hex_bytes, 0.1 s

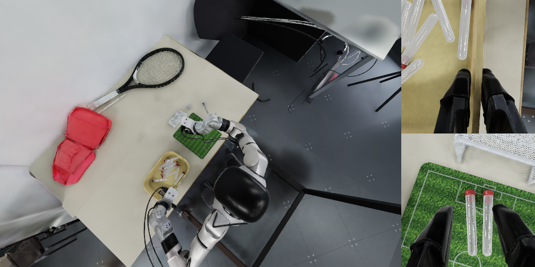R -76 826 235, -57 79 21, 36 0 93, 38. L -140 830 -103, 24 83 50, 83 9 -54, 5. Camera 880, 0 97 24, 100 0 0

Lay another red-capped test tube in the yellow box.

8008008008008008008AE800800800800800800FFF
